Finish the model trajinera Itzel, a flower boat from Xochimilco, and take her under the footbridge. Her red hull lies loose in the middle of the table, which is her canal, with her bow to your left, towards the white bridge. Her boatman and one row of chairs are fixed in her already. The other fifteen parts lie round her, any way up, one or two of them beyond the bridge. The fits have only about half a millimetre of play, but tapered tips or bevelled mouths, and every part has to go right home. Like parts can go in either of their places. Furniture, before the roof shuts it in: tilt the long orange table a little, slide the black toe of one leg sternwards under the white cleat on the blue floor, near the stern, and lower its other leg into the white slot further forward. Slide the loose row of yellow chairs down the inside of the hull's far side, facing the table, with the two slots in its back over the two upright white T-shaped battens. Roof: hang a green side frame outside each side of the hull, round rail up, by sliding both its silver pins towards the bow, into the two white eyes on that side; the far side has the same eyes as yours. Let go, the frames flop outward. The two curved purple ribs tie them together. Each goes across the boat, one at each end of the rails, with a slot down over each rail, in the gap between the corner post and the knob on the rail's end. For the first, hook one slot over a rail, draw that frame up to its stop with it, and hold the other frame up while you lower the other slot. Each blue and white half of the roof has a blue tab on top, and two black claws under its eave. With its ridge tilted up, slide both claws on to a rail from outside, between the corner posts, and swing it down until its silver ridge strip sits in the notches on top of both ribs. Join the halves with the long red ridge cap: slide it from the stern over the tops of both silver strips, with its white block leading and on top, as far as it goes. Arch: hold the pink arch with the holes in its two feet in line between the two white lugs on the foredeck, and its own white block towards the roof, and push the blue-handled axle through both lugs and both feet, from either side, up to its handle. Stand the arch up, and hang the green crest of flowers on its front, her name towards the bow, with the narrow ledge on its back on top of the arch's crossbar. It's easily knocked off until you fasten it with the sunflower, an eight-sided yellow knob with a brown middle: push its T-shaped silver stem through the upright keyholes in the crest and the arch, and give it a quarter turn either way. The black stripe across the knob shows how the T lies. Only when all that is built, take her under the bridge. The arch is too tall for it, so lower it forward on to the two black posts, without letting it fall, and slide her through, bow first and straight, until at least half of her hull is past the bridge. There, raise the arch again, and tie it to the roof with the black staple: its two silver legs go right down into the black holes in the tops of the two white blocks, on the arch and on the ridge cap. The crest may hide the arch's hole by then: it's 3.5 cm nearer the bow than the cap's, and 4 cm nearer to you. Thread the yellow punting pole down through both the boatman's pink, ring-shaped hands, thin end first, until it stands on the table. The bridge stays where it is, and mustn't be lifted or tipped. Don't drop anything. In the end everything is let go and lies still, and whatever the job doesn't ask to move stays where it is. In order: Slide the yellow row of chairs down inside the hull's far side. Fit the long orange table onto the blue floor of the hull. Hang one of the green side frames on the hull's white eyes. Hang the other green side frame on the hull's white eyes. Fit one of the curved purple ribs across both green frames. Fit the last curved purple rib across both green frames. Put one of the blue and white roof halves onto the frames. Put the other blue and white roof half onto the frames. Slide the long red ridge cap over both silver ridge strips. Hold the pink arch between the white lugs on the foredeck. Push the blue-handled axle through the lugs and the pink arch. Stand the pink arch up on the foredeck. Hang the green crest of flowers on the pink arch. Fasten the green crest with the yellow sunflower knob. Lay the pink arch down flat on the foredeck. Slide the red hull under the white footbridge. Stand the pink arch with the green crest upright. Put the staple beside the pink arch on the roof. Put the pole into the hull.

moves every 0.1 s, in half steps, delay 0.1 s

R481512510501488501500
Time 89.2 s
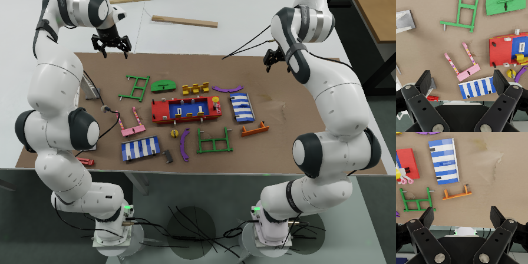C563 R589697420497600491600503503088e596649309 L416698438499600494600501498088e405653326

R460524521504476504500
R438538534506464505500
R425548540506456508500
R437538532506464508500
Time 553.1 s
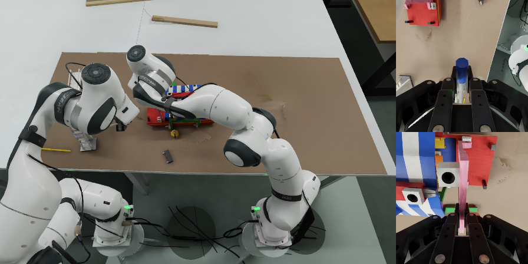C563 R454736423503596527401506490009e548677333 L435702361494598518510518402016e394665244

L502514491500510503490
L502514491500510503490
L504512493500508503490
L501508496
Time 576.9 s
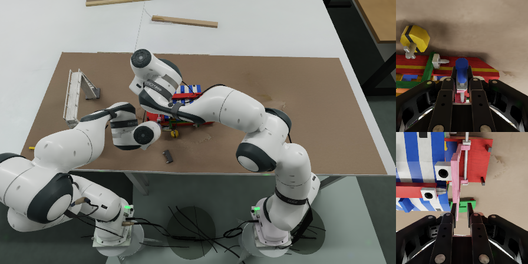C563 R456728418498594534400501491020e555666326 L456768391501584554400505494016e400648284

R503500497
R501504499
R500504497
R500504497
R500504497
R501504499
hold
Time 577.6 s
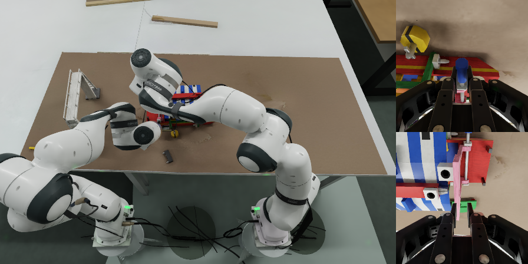C563 R457728417499594534400502491020e556666326 L456768391501584554400505494016e400648284

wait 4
L500500506
L499500510
L498500514
L500500518501498501490
L499500523
L497498527
L499498531
L499498534
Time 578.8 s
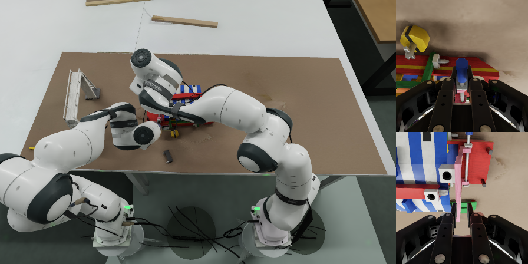C563 R457728417499594533400502491020e556666325 L456768391501584554400505494016e400648284

L499500537
L501500538
L501500535
L502500531
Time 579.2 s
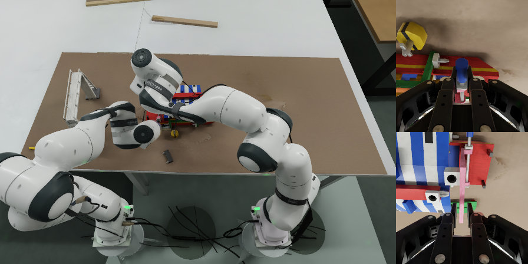C563 R457728417498594533400501491020e556666326 L456768392501584554400505494016e400647285

L505500528
L506500527
L504500525
L504500525
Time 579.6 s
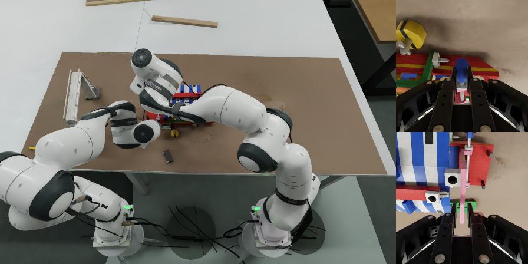C563 R457728417498594533400501491020e556666326 L455768393501584554400505494016e401647285

L507500522
L510500516
L510500509
L509500505
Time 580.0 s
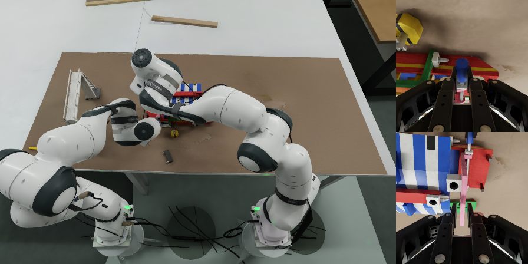C563 R457728417498594533400501491020e556666326 L455768396500584554400504494016e402647287

L507500498
L505500497
L502500494
L502500494
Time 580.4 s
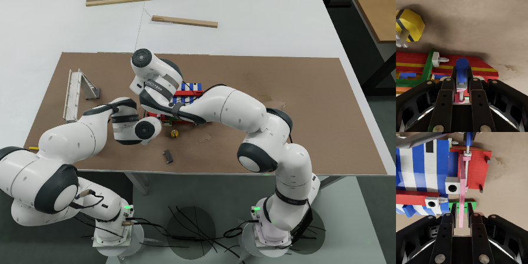C563 R457728417498594533400501491020e556666326 L456768397500584554400505493016e402647289

L502500494
L502500494
L502500494
L502500494
L502500494
L501500496
L501500496500504500490
L500500497
L499500499500506500490
L496500499499508501490
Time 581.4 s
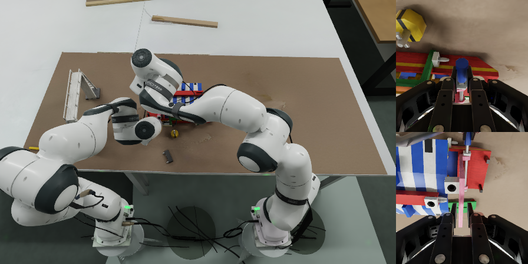C563 R457728417498594533400501491020e556666326 L456768396501584554400505493016e402647289

L494500500499510501490
L494500500499510501490
L493500502499510501490
L493500502499508501490
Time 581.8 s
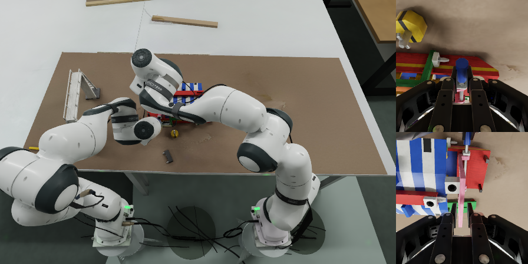C563 R457728417498594533400501491020e556666326 L456768396502584554400505495016e402647289

L492500501499506501490
L494500500
L494500500
L496500499
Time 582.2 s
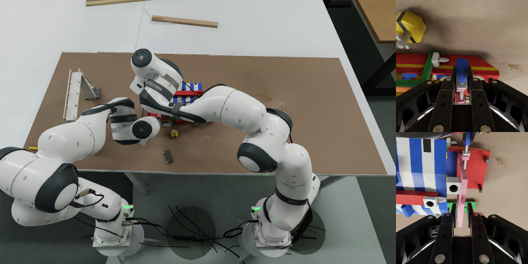C563 R457728417498594533400501491020e556666326 L456768397504584554400505498016e402647289

L496500499
L496500499
L496500499
L496502499
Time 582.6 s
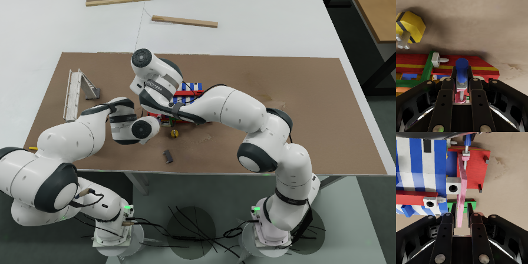C563 R457728417498594533400501491020e556666326 L456768397504584554400505499016e402647289

L496502499
L496502499
L496500499
L496500499
L499500499
L499498499
L499498501
L499498504
L500498506
L499498507
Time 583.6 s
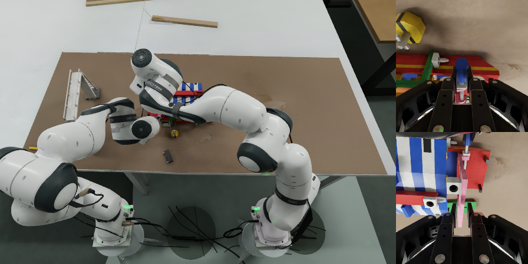C563 R457728417498594533400501491020e556666326 L456768397504584554400505499016e402647289

L499498510
L499498513
L500498516
L498498517
L498498517
L498498517
L498498517
L501498517
L500498516
L501498514
L503500508
L503500505
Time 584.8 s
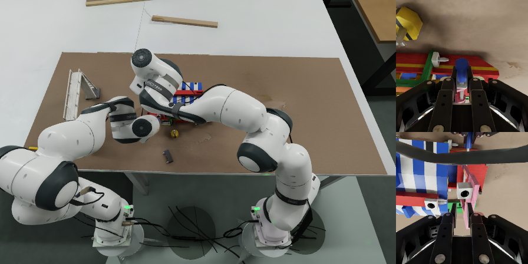C563 R457728417498594533400501491020e556666326 L455768398503584554400504498016e402647290

L504500504
L503500503
L504500501
hold
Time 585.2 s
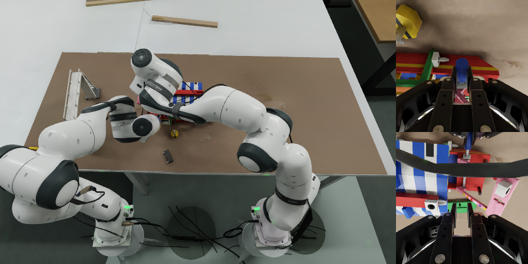C563 R457728417498594533400501491020e556666326 L455768399503584554400504498016e402647291

L504500498
L505498497
L505498497
L505498497
L505498497
R528496498497508500500 L505498497
R555494498494514500500 L505498497
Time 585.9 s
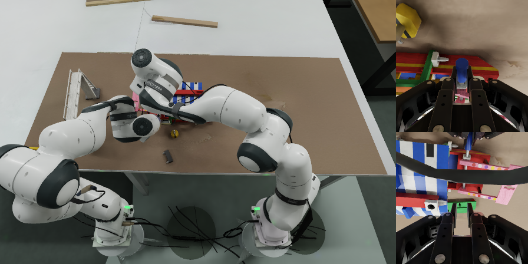C563 R457728417498594533400501491020e557665325 L455768399502584554400504498016e402647291

R583490493493520502500 L505498497
R600486490492524503500 L504498496
R610484485490528505500 L503498497
R587488481492522503500
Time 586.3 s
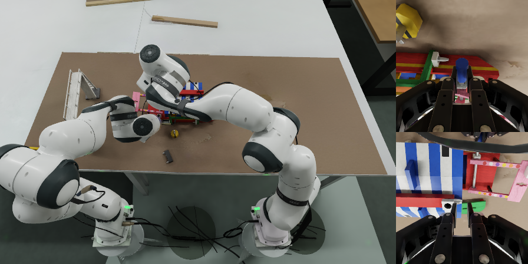C563 R467727418500595530400500498020e561662324 L456768399503584554400504498016e402647291

R588490479493522502500
R589494478493524502500
R598494480492526503500
R583494482493522502500
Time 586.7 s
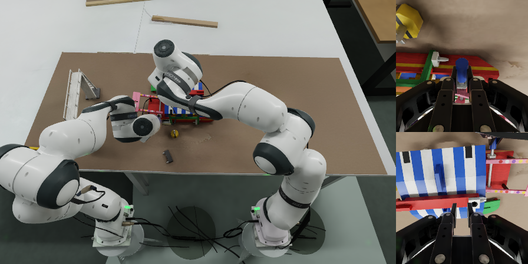C563 R479725418501596527400499508020e568657320 L456768399503584554400505498016e402647291

R585492482492524503500
R588490479492526503500
R599490478492528503500
R582492479493522502500
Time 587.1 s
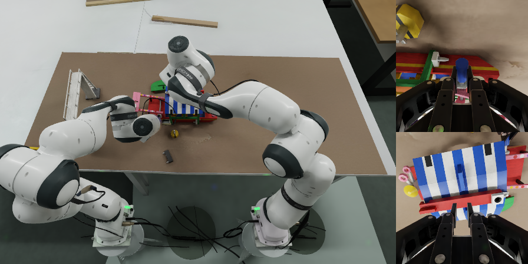C563 R491724417501597523402497518020e574654317 L456768399503584554400505498016e402647291

R586490478492522501500
R589490475492524501500
R598490477490528502500
R582490479492524501500
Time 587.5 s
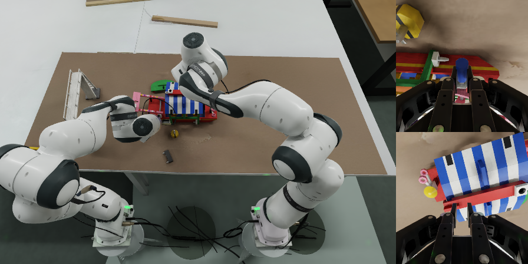C563 R503722417502598520404496527020e580651313 L456768399503584554400505498016e402647291

R585490479492524501500
R588490476492524501500
R596490476489526501500
R581490478492522501500
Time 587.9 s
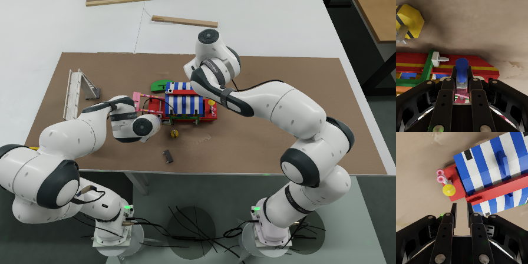C563 R515721416502599516407496537020e585649309 L456768399503584554400505498016e402647291

R582488479492524501500
R584488478490524502500
R594488479489526501500
R577490480492522501500
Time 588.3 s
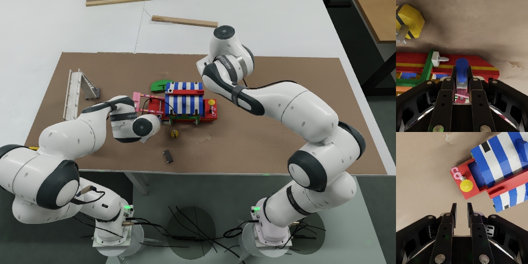C563 R528719415502599512411496546020e590648305 L456768399503584554400505498016e402647291

R580490480492524501500
R584488478490524502500
R592488477489526501500
R577488480492522501500
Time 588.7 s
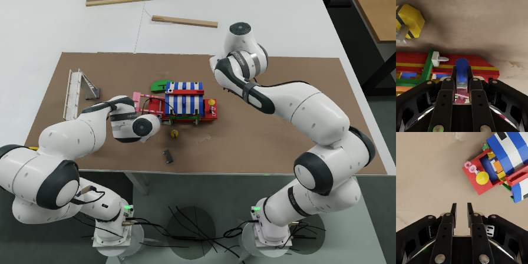C563 R540718414501600508416496554020e594648302 L456768399503584554400505498016e402647291

R573488481492522501500
R565490480492520501500
R564490482490520499500
R558490482492520501500
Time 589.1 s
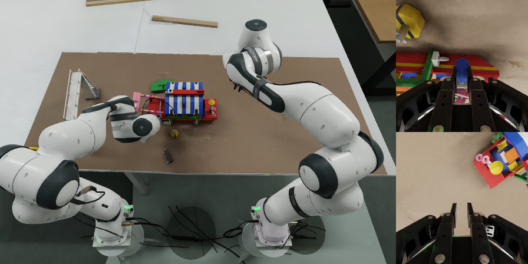C563 R551717413500600505421497561020e597647299 L456768399503584554400505498016e402647291

R544492483493516499500
R536492484494514498500
R529494485494512498500
R526494486494512498500
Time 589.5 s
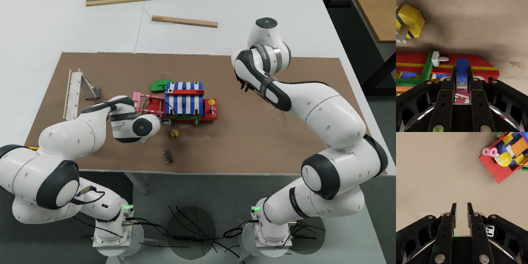C563 R558716413499600503424498566020e599647298 L456767399503584554400505498016e402647291

R525494487494512498500
R525494487494512498500
R525494487496512499500
R525492487496510499500
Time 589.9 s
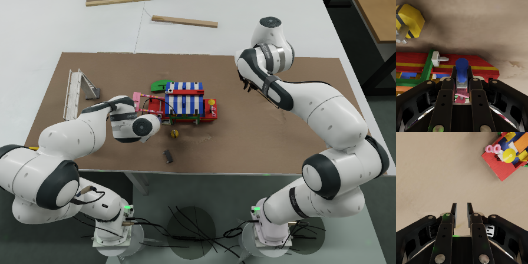C563 R561716413499600502426498568020e599647298 L456767399503584554400505498016e402647291

R518494486496508499500
R512494487496508499500
R506496487497506497500
R505496488496506496500
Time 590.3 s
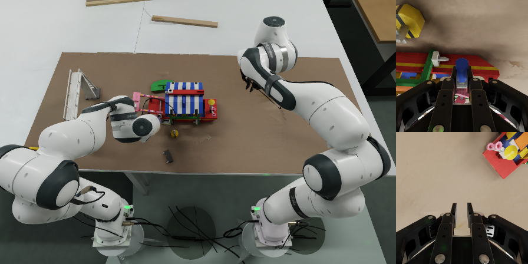C563 R563716412499600502428498569020e600647297 L456767399503584554400505498016e402647291

R505496488496506496500
R505496488497506497500
R504494493
R504494496
R503496497
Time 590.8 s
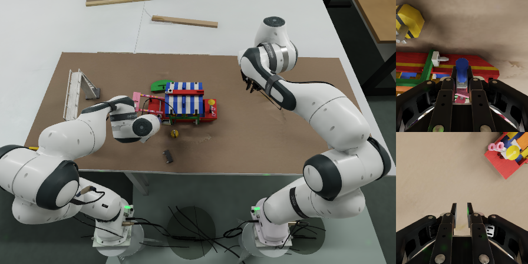C563 R563715411499600500429499570020e600647297 L456767399503584554400505498016e402647290

hold
hold
hold
hold
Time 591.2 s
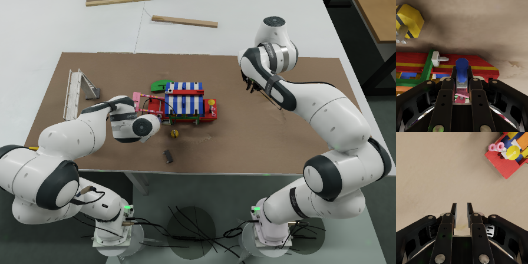C563 R563715411499600500430500571020e600647297 L456767399503584554400505498016e402647290

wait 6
L501500501
L501498501
L501498501500500500524
L501498501500500500524
L501498501500500500524
L504498501500500500516
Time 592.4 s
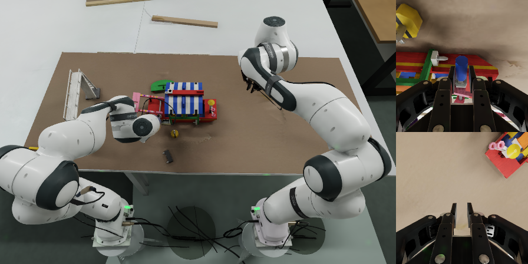C563 R564715411500600500430500571020e600647297 L455767399502584554400504498029e402647290

L507504498499502499505
L507510495
L507510495
L507510495
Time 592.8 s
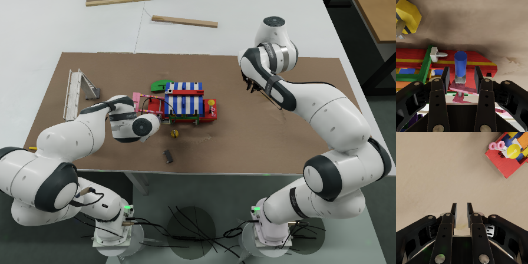C563 R564715411500600500430500571020e600647297 L455766399502583555400504498039e402647289

L507510495
L508510497
L508508497
L507506498
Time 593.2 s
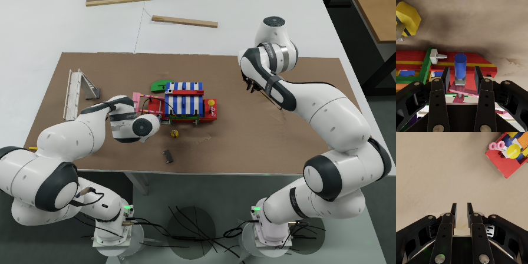C563 R564715411500600500430500571020e600647297 L455767399502584554400504498039e402647289

L506502487
L504500474
L502498462
L499494456
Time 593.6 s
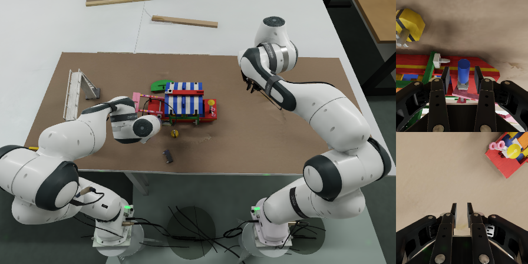C563 R564715411500600500430500571020e600647297 L457768397503585553400504499039e402647290

L494490465
L491488468
L488488471
L490490472
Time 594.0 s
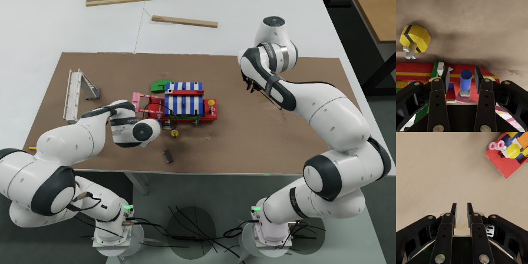C563 R564715411500600500430500571020e600647297 L457769393504585552400505500039e401647287

L491488476
L492492479
L492494479504496501500
L492496479504496501500
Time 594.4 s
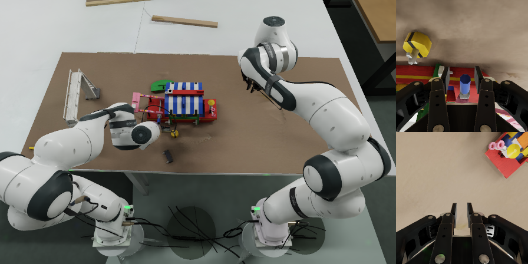C563 R563715411500600500430500571020e600647297 L457769390505585552400505500039e400647285

L493496481504496501500e485504478
L495494485504494501461e486504480
L494490492506494500461
L490488496506494502461
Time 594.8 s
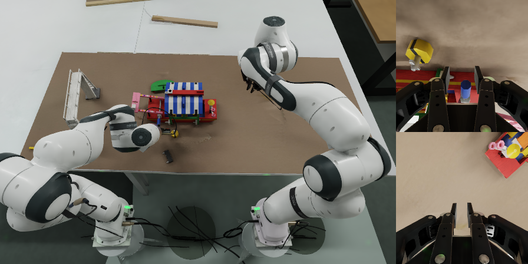C563 R563715411500600500430500571020e600647297 L458770387505586552400506500032e399648284

L487488499506494502475
L487488499506494502490
L489490501506496502500
L490492499
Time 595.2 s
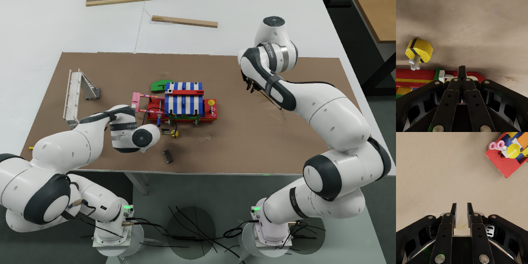C563 R563715411500600500430500571020e600647297 L457770387504585553400505499000e398648283

L494496500
hold
hold
hold
